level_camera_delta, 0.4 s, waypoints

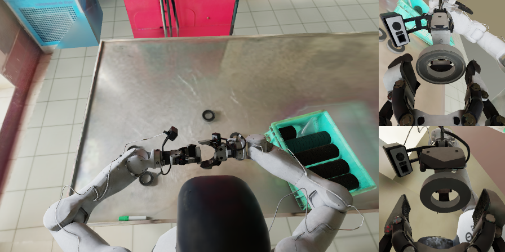R 36 863 327, -99 1 -11, 8 71 -70, 102. L 26 863 325, 99 1 11, 8 -71 -70, 76. Camera 1096, -1 88 47, 100 1 0

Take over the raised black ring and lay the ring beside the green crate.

R499500500500500500460 L500498500500500500484
